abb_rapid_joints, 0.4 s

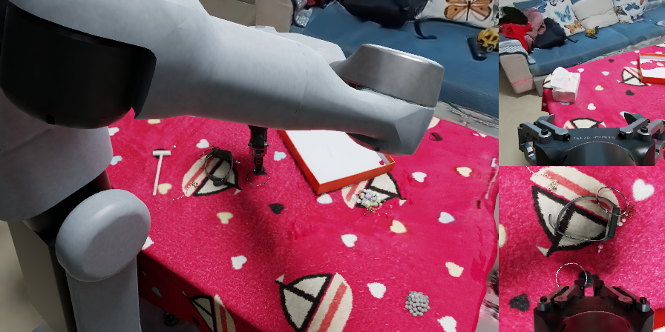R joints -5 66 -69 87 -17 -26 -67, 399 -58 14, 0 0 -100, 76 65 0, 13. L joints 129 -72 -75 -136 -27 31 30, 302 355 241, 79 -18 -58, -25 -97 -4, 102. Camera -142 -528 780, 50 46 -73, 67 -74 0
T_ROB_R: MoveAbsJ [-5.2,65.7,-68.9,86.6,-17.3,-25.8,-67.3], vmax, fine, tool0;
T_ROB_R: g_MoveTo 12.6;
T_ROB_L: MoveAbsJ [128.9,-71.5,-75.1,-136.2,-27.0,30.6,30.1], vmax, fine, tool0;
T_ROB_L: g_MoveTo 101.8;

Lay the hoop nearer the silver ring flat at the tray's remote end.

T_ROB_R: MoveAbsJ [-5.7,66.1,-69.2,85.7,-17.3,-25.5,-67.1], vmax, fine, tool0;
T_ROB_R: g_MoveTo 5.5;
